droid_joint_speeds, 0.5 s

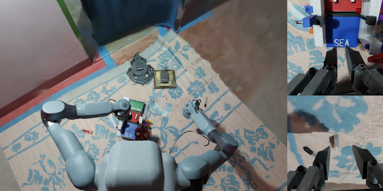R joints -32 45 -32 67 -70 6 -48, 517 -436 75, 38 -30 -88, 65 76 2, 36. L joints -17 -52 81 -108 -152 26 -66, 340 103 252, -3 1 -100, -23 -97 0, 13. Camera 48 -24 1555, 35 0 -94, 0 -100 0

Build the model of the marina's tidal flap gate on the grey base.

[0.04, 0.05, -0.01, -0.13, -0.03, 0.01, 0.04, 0.65, 0.00, 0.00, 0.00, 0.00, 0.00, 0.00, 0.00, 0.87]
